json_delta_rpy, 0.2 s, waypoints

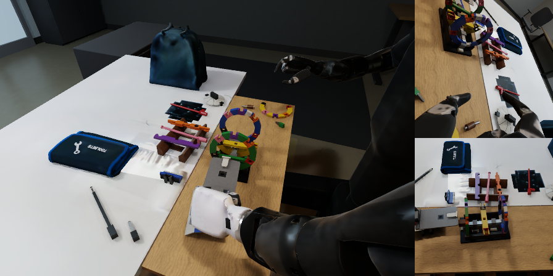R 361 -260 180, 58 67 -45, 71 -16 68, 41, tips 9 87 177, 9 147 190, -6 89 119, -24 94 123, -44 99 121. L 422 261 112, 10 -77 -63, 99 12 1, 29, tips -14 100 176, -12 153 179, 3 103 116, 23 104 115, 41 111 118. Camera 312 608 570, 28 -72 -63, -93 -36 0

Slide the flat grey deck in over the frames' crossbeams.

{"right": {"position": {"x": 0.0, "y": 0.0, "z": -0.2}, "rotation": {"roll": 0.0, "pitch": 0.0, "yaw": 0.1}, "grip": 0.54, "thumb": {"thumb_x": 0.0, "thumb_y": 0.7, "thumb_z": -0.1}, "index": {"index_x": 0.0, "index_y": -0.4, "index_z": 0.0}, "ring": {"ring_x": 0.0, "ring_y": 0.0, "ring_z": -0.1}}, "left": {"position": {"x": -2.5, "y": -3.3, "z": -3.6}, "rotation": {"roll": 0.1, "pitch": -0.1, "yaw": -0.2}, "grip": 0.00, "index": {"index_x": 0.0, "index_y": -0.2, "index_z": 0.0}}}
